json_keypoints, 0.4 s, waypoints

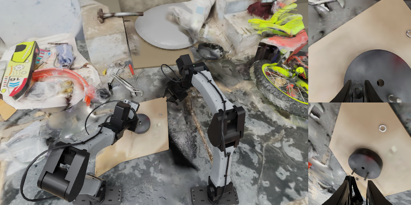R 402 -46 173, 8 49 -87, -64 -64 -43, 21. L 341 117 84, 66 -26 -70, -37 -93 0, 14. Camera -133 35 907, 57 -2 -82, 0 -100 3
{"right": {"points": [391.5, -105.5, 276.9, 414.5, -33.2, 181.7, 388.6, -59.3, 164.4]}, "left": {"points": [261.0, 149.0, 167.7, 334.3, 101.3, 83.8, 347.1, 133.4, 83.8]}}

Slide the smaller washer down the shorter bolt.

{"right": {"points": [391.4, -105.3, 277.0, 414.7, -32.9, 182.0, 388.3, -59.5, 164.2]}, "left": {"points": [262.8, 149.0, 165.3, 337.2, 103.4, 81.5, 348.3, 131.3, 81.5]}}
